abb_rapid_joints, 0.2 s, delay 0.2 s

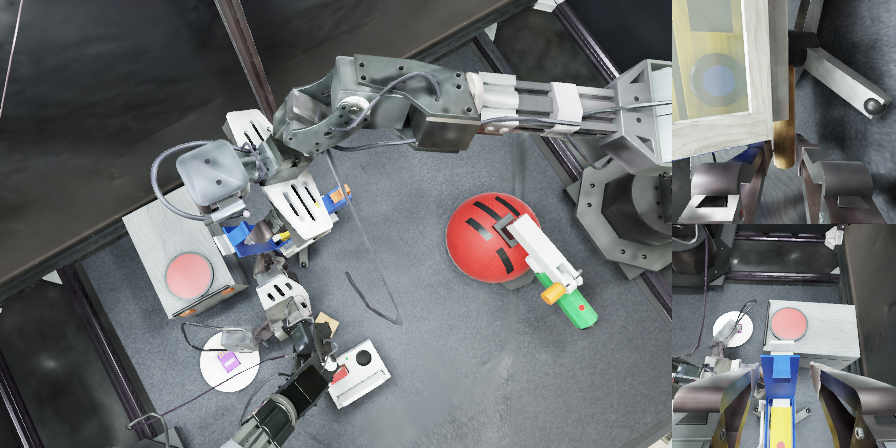R joints -32 31 -41 24 62 -37, 264 105 261, -1 69 -72, 100 3 1, 41. L joints 9 28 31 86 60 123, 258 116 39, 90 -5 -44, -44 1 -90, 16. Camera 131 52 753, 15 -8 -99, -51 -86 0
T_ROB_R: MoveAbsJ [-31.8,31.4,-40.7,24.2,62.3,-37.0], vmax, fine, tool0;
T_ROB_R: g_MoveTo 41.5;
T_ROB_L: MoveAbsJ [9.5,27.9,31.1,85.9,59.8,123.1], vmax, fine, tool0;
T_ROB_L: g_MoveTo 16.4;

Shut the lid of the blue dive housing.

T_ROB_R: MoveAbsJ [-30.0,37.1,-46.9,23.6,60.7,-34.8], vmax, fine, tool0;
T_ROB_R: g_MoveTo 42.5;
T_ROB_L: g_MoveTo 0.0;
